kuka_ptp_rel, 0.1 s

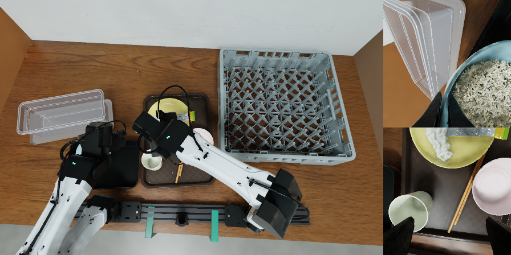R joints 59 101 87 -64 10 45, 224 49 173, 27 10 -96, 20 -98 -5, 75. L joints -9 52 35 -41 -36 68, 230 320 158, 50 53 -68, -71 -21 -68, 6. Camera 35 -22 841, 35 0 -94, 4 -100 1

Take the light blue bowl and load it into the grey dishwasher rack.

R: PTP_REL {A1 -1.35, A2 -0.21, A3 -0.13, A4 -0.16, A5 -0.44, A6 -0.76}
R: GRIP(74.7)
L: PTP_REL {A1 -3.27, A2 1.66, A3 -2.59, A4 3.29, A5 -6.03, A6 -0.10}
L: GRIP(0.0)
